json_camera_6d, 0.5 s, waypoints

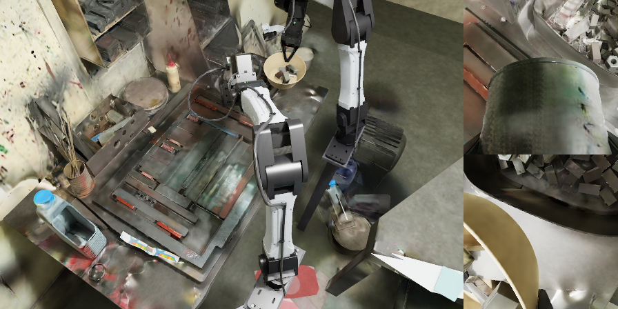R 196 -341 1160, -10 78 62, 24 -59 77, 3. L 14 -193 1039, -13 -18 98, 98 -16 10, 64. Camera 939, 0 -54 -84
{"right": {"position": [0.196, -0.341, 1.160], "rotation": [-0.966, -0.226, 0.124, 0.237, -0.587, 0.774], "gripper": 0.003}, "left": {"position": [0.014, -0.193, 1.039], "rotation": [-0.137, -0.971, -0.194, 0.982, -0.159, 0.101], "gripper": 0.064}}

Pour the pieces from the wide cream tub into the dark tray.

{"right": {"position": [0.109, -0.432, 1.176], "rotation": [-1.000, 0.000, 0.023, 0.009, -0.923, 0.384], "gripper": 0.000}, "left": {"position": [-0.036, -0.050, 0.945], "rotation": [-0.366, -0.924, 0.113, 0.918, -0.338, 0.209], "gripper": 0.024}}
